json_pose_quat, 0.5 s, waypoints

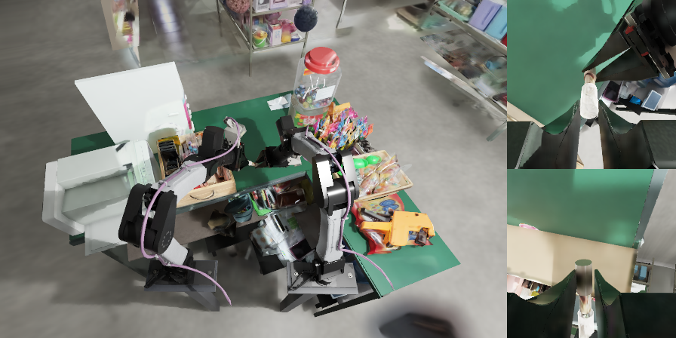R 390 -17 82, 14 44 -89, -95 -20 -24, 17. L 365 38 142, 57 -63 -53, -58 -76 29, 17. Camera -175 13 937, 54 -1 -84, 1 -100 2
{"right": {"position": [0.390, -0.017, 0.082], "rotation": [0.221, -0.770, 0.593, 0.080], "gripper": 0.017}, "left": {"position": [0.365, 0.038, 0.142], "rotation": [0.273, 0.848, -0.211, 0.402], "gripper": 0.017}}

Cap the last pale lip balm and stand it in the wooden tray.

{"right": {"position": [0.387, -0.010, 0.090], "rotation": [0.228, -0.770, 0.589, 0.085], "gripper": 0.000}, "left": {"position": [0.365, 0.037, 0.141], "rotation": [0.273, 0.848, -0.214, 0.400], "gripper": 0.000}}
